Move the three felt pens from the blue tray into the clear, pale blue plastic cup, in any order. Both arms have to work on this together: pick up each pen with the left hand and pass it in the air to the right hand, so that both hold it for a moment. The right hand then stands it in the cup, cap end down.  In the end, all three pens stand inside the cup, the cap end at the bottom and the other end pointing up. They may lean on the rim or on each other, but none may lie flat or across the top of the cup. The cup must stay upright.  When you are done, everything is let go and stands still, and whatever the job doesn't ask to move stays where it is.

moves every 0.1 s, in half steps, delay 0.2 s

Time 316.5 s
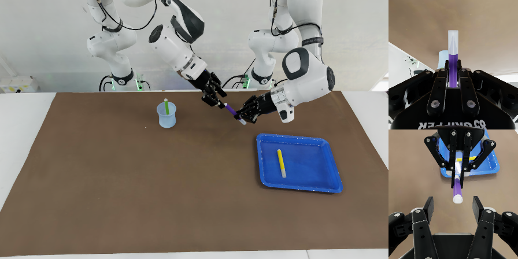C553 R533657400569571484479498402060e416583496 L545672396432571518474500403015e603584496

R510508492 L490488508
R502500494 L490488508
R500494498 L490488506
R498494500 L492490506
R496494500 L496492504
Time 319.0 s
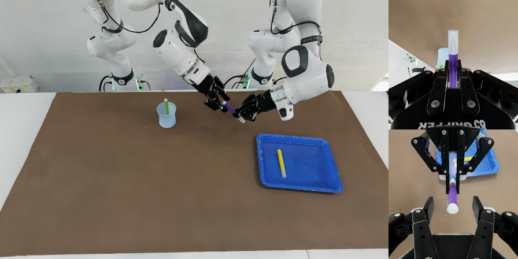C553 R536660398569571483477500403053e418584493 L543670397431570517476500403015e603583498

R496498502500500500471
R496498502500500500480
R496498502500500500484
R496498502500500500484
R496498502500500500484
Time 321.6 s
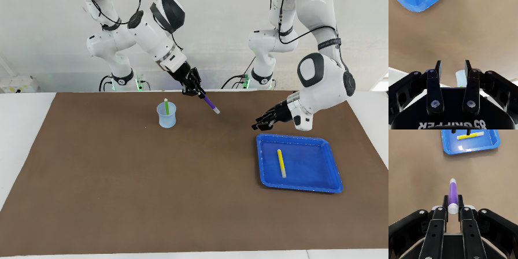C553 R511653406560580490478504403016e405580508 L565677388448583522443486419042e604586488

R422490516507498530490 L559546449478550478500
R424488512507498528490 L559546445476548478500
R424488510507498528490 L557548445476548478500
R422488508509498530490 L557548443476548478500
R422488508509498530490 L555548445476550476500
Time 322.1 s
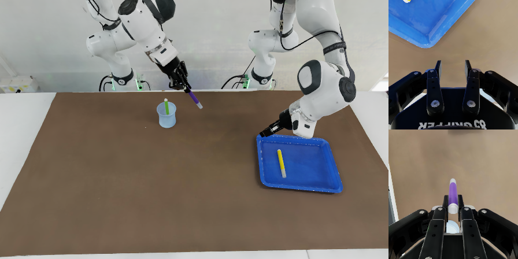C553 R496650411547588497479508403016e402580514 L576684383464591522421484441042e604588483

R422488506509498532490 L555548443476550476500
R422488506507498532490 L555548445476550476500
R422490506507498532490 L555548445476548478500
R424490506507498530490 L555550449476548478500
R424490504507498530490 L557552453476548476500
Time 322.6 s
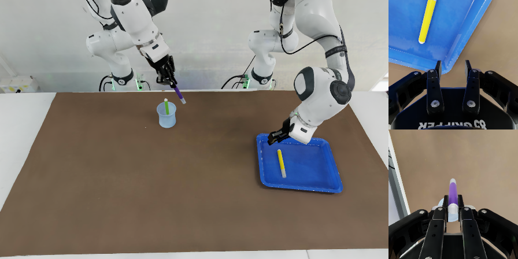C553 R482648415532595505479512403016e400580516 L585691376481597516406486468042e604589480

R432498501505498526490 L557554457476548478500
R442504499504500522490 L555554459478544478500
R460506495500500516490 L543542469486534482500
R468514493498500514490 L539542475490524486500
R472518493498500512490 L534542477492518488500
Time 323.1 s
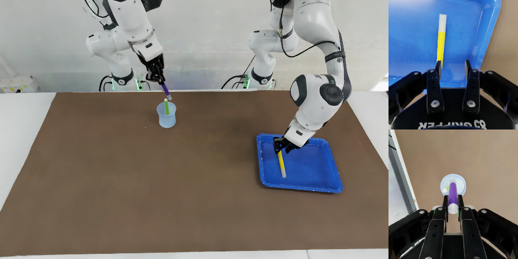C553 R471647418520597511479515403016e400580516 L594698369494600504400494495042e604590478

R474518493498500512490 L530538479494514490500
R476522494498500510490 L526540481496512490500
R478522494498500510490 L524536482498510492500
R480520492498500510490 L522534482498508492500
R482520490496500508490 L520532482498508492500
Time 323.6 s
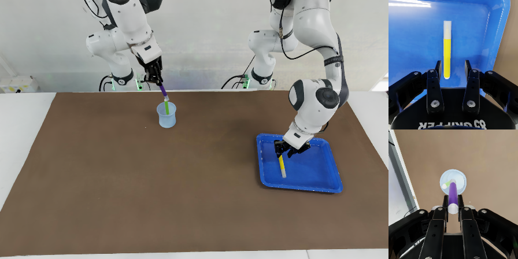C553 R469649419518598512479516404016e400580517 L597703367496600501400496502042e604591477

R484522488496500508490 L520532484498506492500
R484518488494498508490 L520528484498506492500
R486520486494498508490 L520528486498506492500
R488520484494498508490 L518528486498506492500
R488518482492498508490 L518524486498506492500
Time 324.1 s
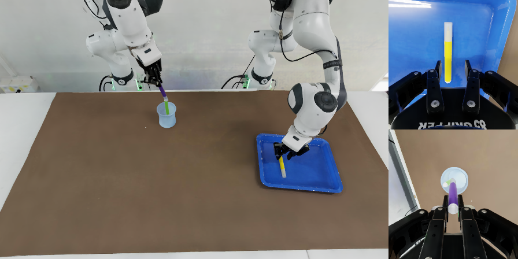C553 R468652420517598513478517404016e400580517 L597706366497600501400497503042e604592475

R488516482492498506490 L518522486498506492500
R490512482492498506490 L518518486498506492500
R490510482492498506490 L518516486498506492500
R490510482492498506490 L518514486498506492500
R490510482492498506490 L518514486498506492500
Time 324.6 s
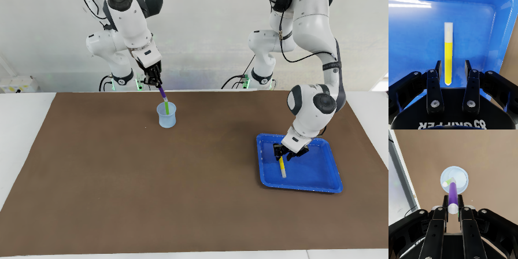C553 R468653420517598514478517404016e400580517 L597708366497600501400497503042e603592475

R490510482492498506490 L512514488498504494500
R490510484492498506490 L506510490
R490508484492498506490 L502504492
R492508488494498506490 L500500494
R494506488496498506490 L500496496
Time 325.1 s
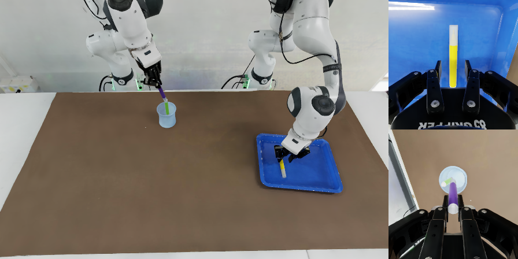C553 R468653419516598513478516404016e400580517 L600710365500600500400500505042e604593474

R494506490496498506490 L498496496
R494506490496498504490 L498496496
R494506490496498504490 L498496496
R494506490496498504490 L498496496
R494506490496498504490 L498496496
R494506490496498504490 L498496496
R496504490496498504490 L498498496
R498504492
R500502496
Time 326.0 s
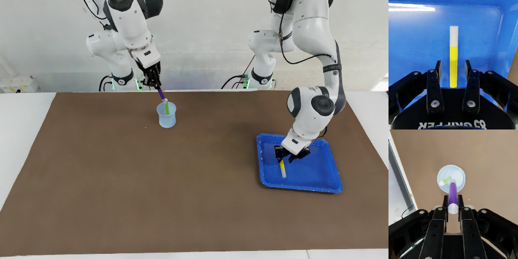C553 R467654418515598511478515404016e400580517 L600710365500600500400500505042e603593473

R502502496
R502502498
R502502496
R500502496
R500502496
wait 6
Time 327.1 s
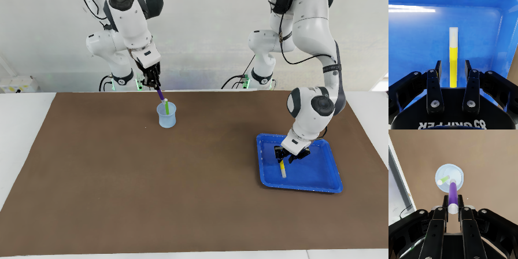C553 R466654418514598511478514403016e400580517 L600710365500600500400500505042e603593473

hold
hold
R506516504496500506490 L500512502
R512528512492500512490 L500524502
R520544520488502518490 L500534502
R523552530484506522490 L500538500
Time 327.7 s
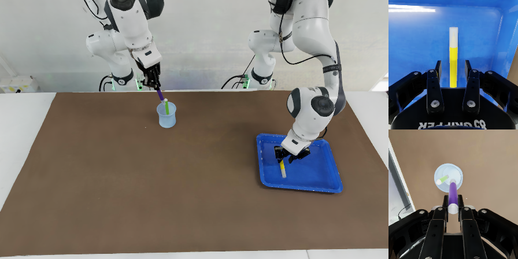C553 R467655417513599509479512403016e400580517 L600710365500600500400500505042e603593473

R519554528486506520490 L500534496
R513554526490506514490 L498530496
R504560518494506508490 L498522496
R498566510496508504490 L498516496
R496574506498508502490 L498512498
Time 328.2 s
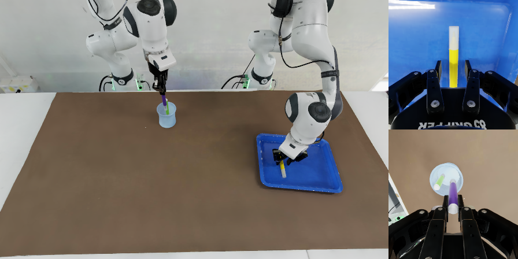C553 R471665421501600501480502402016e402580518 L600716365501600502400500505042e603595470

R498580506500506500490 L498510498
R502576504500506500490 L498510498496500502460
R506572502 L498510498496500502460
R508558502 L498508498496500502460
R508546502 L498506498496500502474
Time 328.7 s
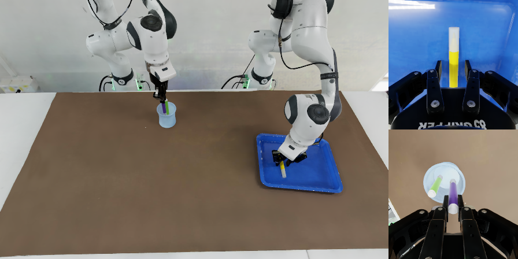C553 R469679421500600500479500402016e403580517 L600718365501600502400500505034e603596469

R508534502 L500506500496500502486
R508526502 L500506500496500502486
R508520502 L500506500496500502486
R508516502 L500506500
R508514502500506500490 L498488502
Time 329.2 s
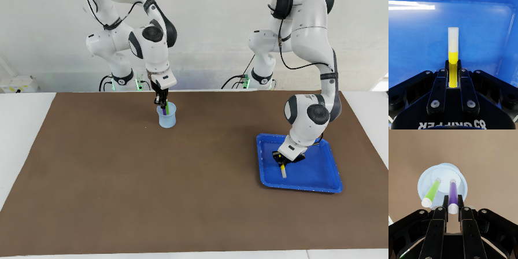C553 R469687421500600500479500402016e404580514 L600718365501600502400500505015e603596469

R510512502500506500490 L498470502
R510508502500506500514 L492440508
R510506502502506500512 L484414514498498502490
R508504502502506500512 L484412522
R508488502502506500506 L471412533508484506490
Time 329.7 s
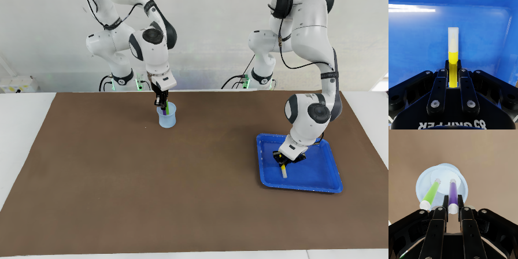C553 R469688421500600500479500402019e404580514 L599715364500600501400500505015e603595470

R508470502502506500500 L461418541514472512490
R512442500502506500500 L453430545520460516490
R514414502502506502500 L447438543522456520490
R526402499502506498500 L445446541522452520490
R536402497500506494500 L445448539522452520490
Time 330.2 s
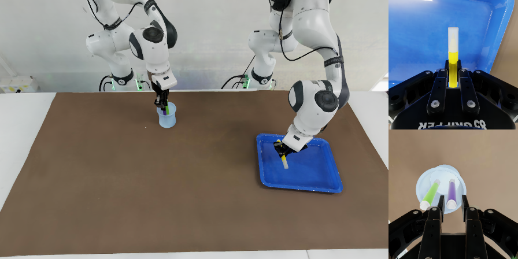C553 R470686420501600499479500402028e404580514 L595702369496600507400497494015e603592476

R552420493498506484532 L445448539522452520490
R566440491498508476532 L447446539524452520490
R578456492499508468532 L447444541524452522490
R586466486499506464520 L449442541524452522490
R588470482499504462507 L451442541522450522490
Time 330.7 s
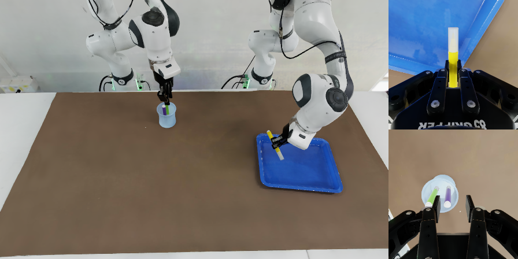C553 R477672417508600496479497402047e404580515 L586694375482597518407490465015e603591477

R590472478499502462500 L453440541524450520490
R591476474499500460500 L453440541524450520490
R593480472499500460500 L453440541524452522490
R595480472499500462500 L453440541524452522490
R595480470499502462500 L453442543524452522490
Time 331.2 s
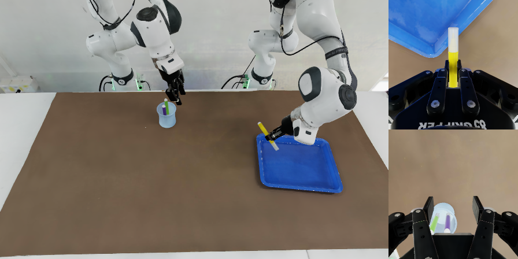C553 R492667413529595490477497403060e404580514 L578686381466591525422488438015e604590479

R597478470499500462500 L451444547524450522490
R597476470499500460500 L449448549524450522490
R597478468497500460500 L445452553524450520490
R597480466497500462500 L443456555524450520490
R599482468499500464500 L437458555524450520490
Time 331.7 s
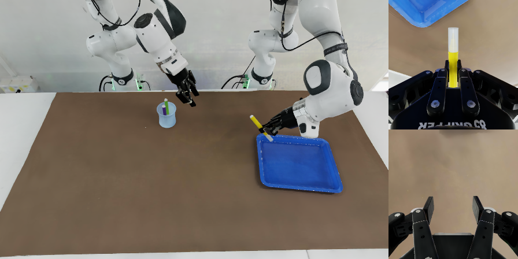C553 R507663408550585486477497403060e406580509 L569678384449582525444491417015e605588483

R601482468499500466500 L433462553524450520490
R595486468501502472500 L425468549518458516490
R587488472502502480500 L423476544512468512490
R568492477502502486500 L437482537506478508490
R560490481504502490500 L443486533502484506490
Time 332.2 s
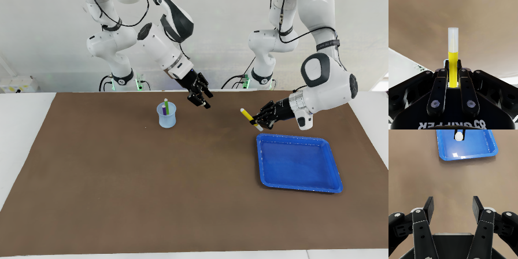C553 R521661403565574483477497403060e410581503 L559672390435573521468499405015e605585490

R556490483504502490500 L451490527500488504490
R548490487504502492500 L460490523500490504490
R546492489504502492500 L462490521500490504490
R544494491506502494500 L466490519500490504490
R542496493506502494500 L470490519500490504490
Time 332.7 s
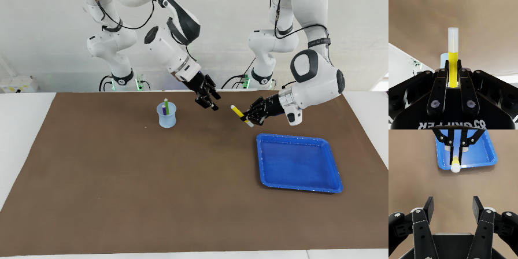C553 R527660400567572482478497403060e414582498 L550671394433572520472501404015e604584493

R542496493506502494500 L472490519500492504490
R540496493506504494500 L472490519500492504490
R536496495506504496500 L476490518498492504490
R536496495506504496500 L476490518498490504490
R536496493506504496500 L474490517500490504490
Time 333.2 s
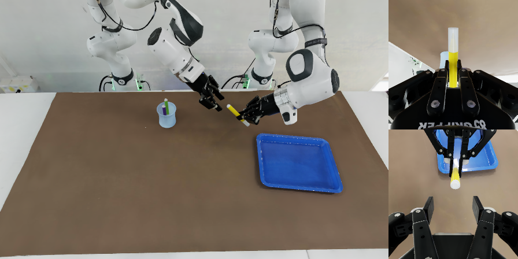C553 R531660399568572483478497402060e415583496 L547671394433571520472501404015e603584494

R532498495506504496500 L478490518500490504490
R528498495506504496500 L482490516500490504490
R526498497506506496500 L486490516500492504490
R524498496506506496500 L488490514500492504490
R524498496506506496500 L490490514500492502490
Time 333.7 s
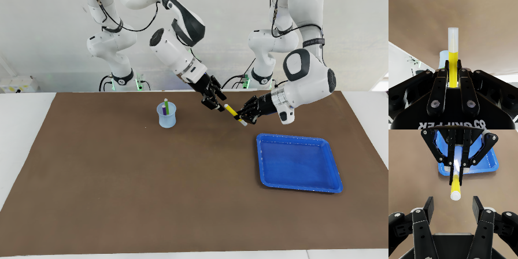C553 R533660399568571483479497402060e416583495 L545671395433571520472501404015e603584494

R522498498506504498500 L490490514500492502490
R522498498506504498500 L490490514500492502490
R522498498506504498500 L490490514500492504490
R522498498506504496500 L490490514498492504490
R522498498506504496500 L490492514498492502490
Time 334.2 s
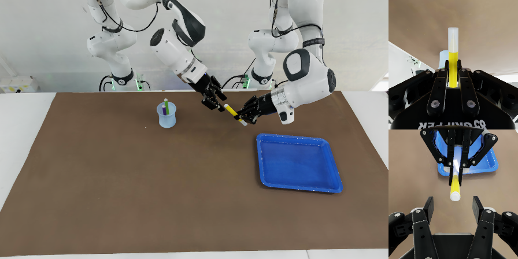C553 R533660399568571483479497402060e417583495 L545671395433571520472501404015e603584494

R522498498506504496500 L492494512498492502490
R522498498506504496500 L492494512500494502490
R522498498506504496500 L492494510500494502490
R520498498506504496500 L494494510500494502490
R514498496 L494494510500494502490
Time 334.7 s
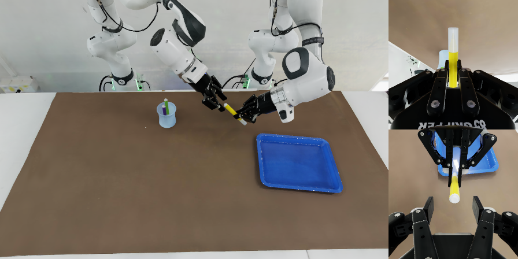C553 R534660399568571483478498402060e417583495 L544671396433571519473500404015e603584496

R506498496 L494494510500494504490
R502498496 L494494510500494504490
R500498498 L494494510
R498496498 L494494508
R498496498 L494494508
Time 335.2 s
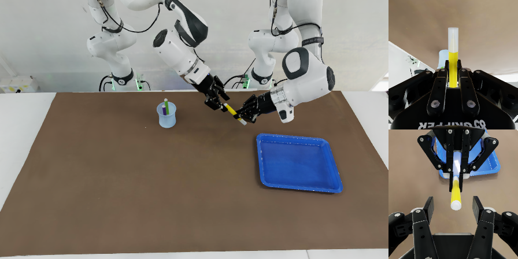C553 R536660399569571484477500403060e418584494 L544671396432571519474501404015e603584496

R498496498 L496494508
L496496508
L496496506
L496498506
L498498504
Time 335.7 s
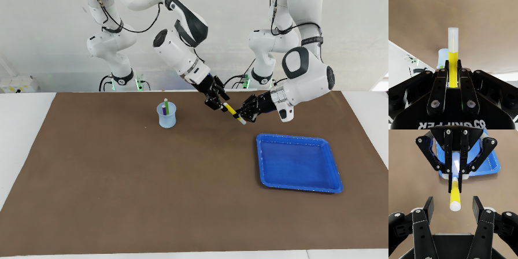C553 R536660399569571484477500403060e418584494 L544670396431571518475500403015e603584497

L498498502
L498498502
L496498502
L496498502
L496498502
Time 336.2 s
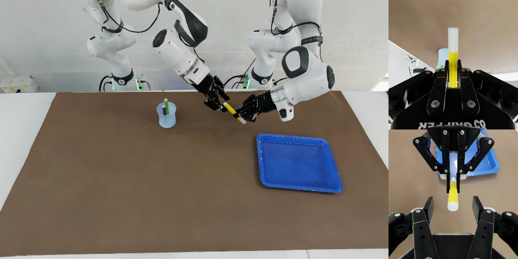C553 R536660398569571484476500403060e418584494 L544670396431570518475500403015e603583497

L498498502
L498498502
hold
hold
hold
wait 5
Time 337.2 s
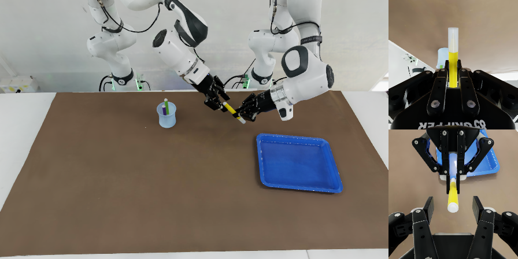C553 R536660398569571484476501403060e418584494 L543670397431570517476500403015e603583498

hold
R498500502500500502460
R498500500500500502460
R498500500500500502460
R498500500500500502460
R498500500500500502471
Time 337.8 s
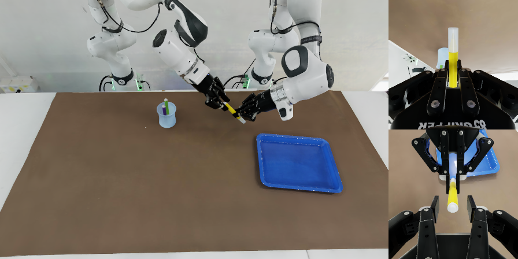C553 R536660398569570484476501403037e418584494 L543670397431570517476500403015e603583498

R498500502500500502480
R498500500500500502484
R498500500500500502484
R498500500500500502484
hold
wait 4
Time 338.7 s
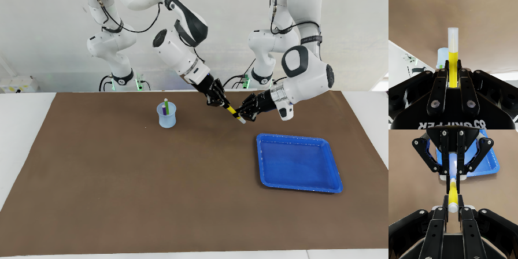C553 R536659398569571484476500403016e418584494 L543670397431570517476500403015e603583498

L500500500500502498538
L500500500500502498538
R480498506 L514492496500502498538
R464494511 L530482493500502498528
R440488521 L550468489500502498515
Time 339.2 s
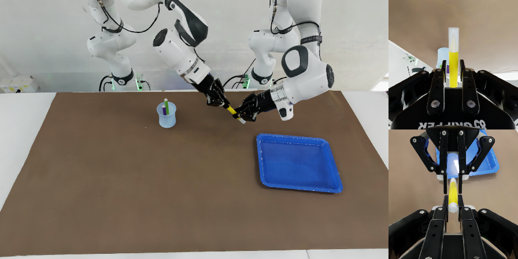C553 R536659398568571483476500403016e418584494 L543670397431570517476500403031e603583498

R419486530 L566454485
R407484540500498506490 L578442484
R403484546502498508490 L584436482500506496500
R423488540500498508490 L566448485500506496500
R421490540502498514490 L560450485500506496500
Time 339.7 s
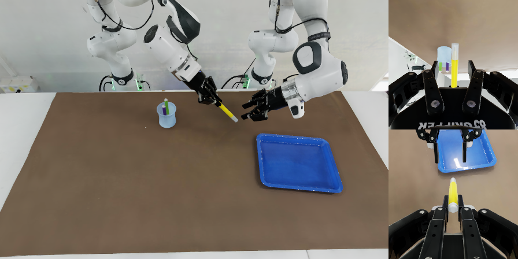C553 R526657400567572484476501403016e413582499 L552664394430569516478500402053e605583499

R419490542504500520490 L558454487500506494500
R413488544506500524490 L556456487500506494500
R407484546505502526490 L554460487500506494500
R405482546505502526490 L544470489502506494500
R405482548505502526490 L536480491502506494500
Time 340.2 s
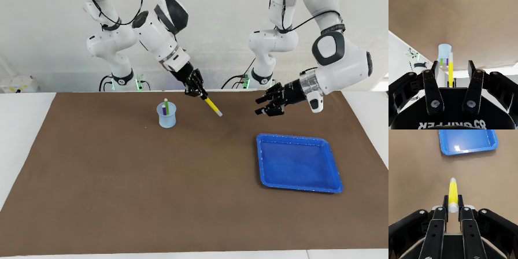C553 R513654406559580486477500403016e406580508 L562654392429569515478499402053e606583499

R407484548505500526490 L524490492502506494500
R409486548505500526490 L518498494502504494500
R411488546505500526490 L514504494502504494500
R413488544505500526490 L514506496504504494500
R413490544505500528490 L514506496504504494500
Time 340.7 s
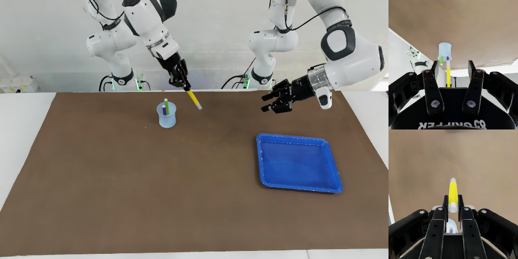C553 R495650413543590490477501403016e400580518 L565650391429569515478498403053e607583499

R415488544505500528490 L514506496504504494500
R417488544505500528490 L514506496504504494500
R419486542505500528490 L514506496504504494500
R425486541503500526490 L512504492502504494500
R433488535504498522490 L506502492
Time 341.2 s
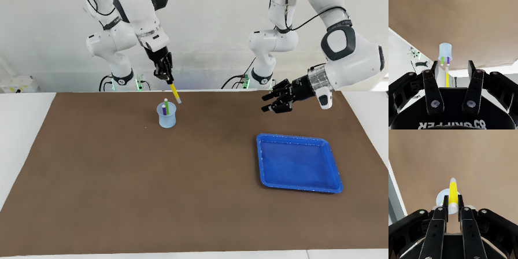C553 R478648420525597495476501403016e396581525 L566650392429569515477499403053e607583499

R455490527502498514490 L500502492
R466500521502498510490 L498502496
R472510519500498508490 L496502498
R480514516500498506490 L496500498
R484522514
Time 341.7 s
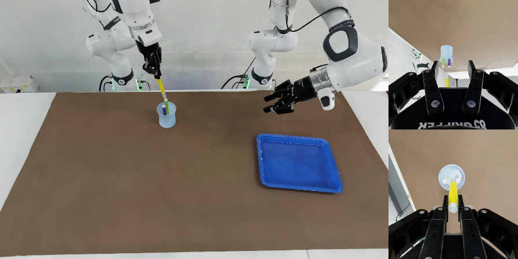C553 R467646425513599498476501403016e395582530 L567651391431570516476499403053e607583498

R488524514
R492522514
R494522510
R498522508496496502490
R500518504496496500490
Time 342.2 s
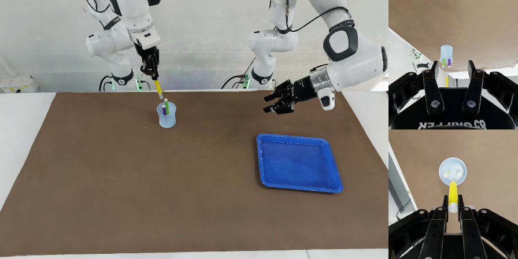C553 R464649426511599499475502403016e395582530 L567651391431570517476499403053e607583497

R502518502494496500490
R504520502494496498490
R506516500494496498490
R506514502494496498490
R508508502494496498490
